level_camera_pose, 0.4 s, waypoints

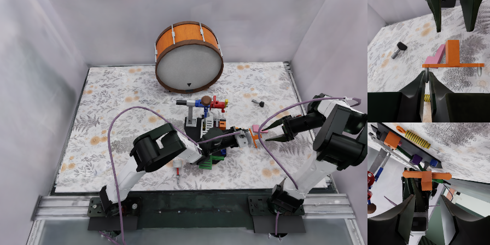R 324 752 385, -70 71 9, 33 43 -84, 36. L 245 770 410, 93 2 38, 33 45 -83, 6. Camera 853, -2 86 51, 100 2 0
R581688346430571509533543416036 L561693352593502538533545417006

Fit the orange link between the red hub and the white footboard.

R577691347430571508532541414036 L561692352593501538533545417000
